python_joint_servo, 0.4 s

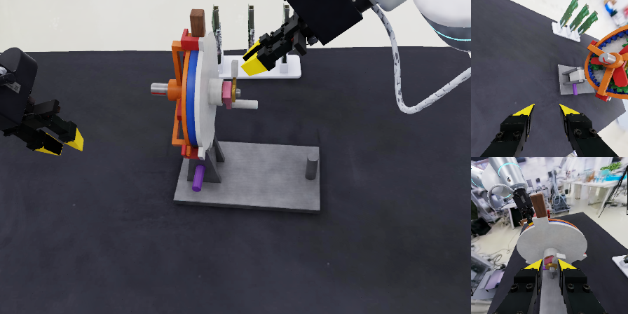R joints 10 -49 21 85 -14 42 -44, 683 -20 261, 0 77 -63, 97 -14 -17, 23. L joints 23 -18 -14 106 30 44 1, 622 272 171, 18 -43 -89, -19 -90 40, 39. Camera 128 17 686, 66 0 -75, -4 -100 -3
right.servo_j([0.176, -0.855, 0.370, 1.484, -0.245, 0.728, -0.771])
right.gripper.move(0.023)
left.servo_j([0.398, -0.307, -0.248, 1.853, 0.516, 0.765, 0.009])
left.gripper.move(0.039)

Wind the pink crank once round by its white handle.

right.servo_j([0.072, -0.865, 0.390, 1.568, -0.232, 0.912, -0.923])
